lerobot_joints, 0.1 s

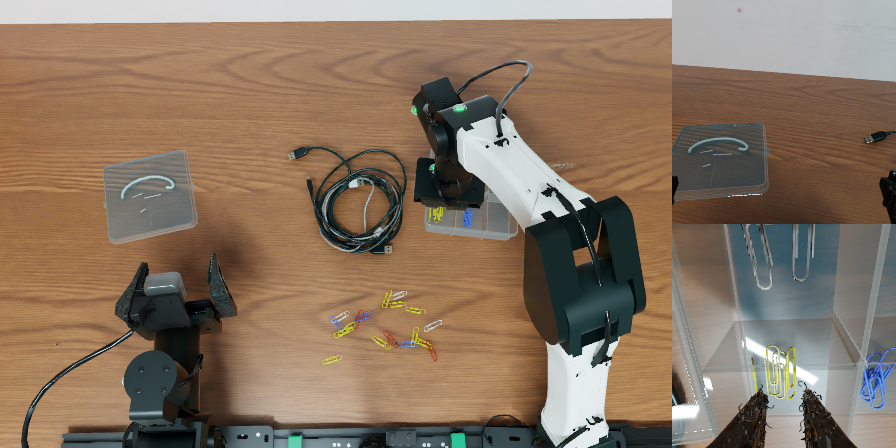R joints 21 124 95 -62 -1 27, 381 -111 41, -2 -1 -100, -12 -99 1, 12. L joints 1 1 1 -8 -5 -3, 240 270 166, 99 11 -13, 12 -99 2, 86. Camera 41 30 897, 34 3 -94, 1 -100 -3
{"right_j1.pos": 21.3, "right_j2.pos": 123.8, "right_j3.pos": 94.8, "right_j4.pos": -62.2, "right_j5.pos": -0.7, "right_j6.pos": 26.9, "right_grip.pos": 14, "left_j1.pos": 0.5, "left_j2.pos": 1.0, "left_j3.pos": 0.9, "left_j4.pos": -7.7, "left_j5.pos": -4.5, "left_j6.pos": -2.7, "left_grip.pos": 99}

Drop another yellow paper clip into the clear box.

{"right_j1.pos": 21.4, "right_j2.pos": 122.5, "right_j3.pos": 95.8, "right_j4.pos": -62.1, "right_j5.pos": -0.8, "right_j6.pos": 27.2, "right_grip.pos": 14, "left_j1.pos": 0.5, "left_j2.pos": 1.0, "left_j3.pos": 0.9, "left_j4.pos": -7.7, "left_j5.pos": -4.5, "left_j6.pos": -2.7, "left_grip.pos": 99}
